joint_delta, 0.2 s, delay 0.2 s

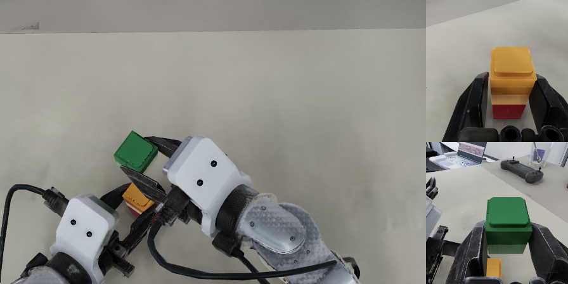R joints -30 -10 24 -32 15 51 21, 285 76 145, 50 83 -24, 86 -50 5, 32. L joints 9 24 -6 -38 -14 33 -16, 268 84 60, 81 -50 -31, -53 -85 0, 31. Camera 84 -8 685, 38 2 -92, 6 -100 0

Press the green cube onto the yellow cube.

R538441468636493355577484 L511503492505503517500484
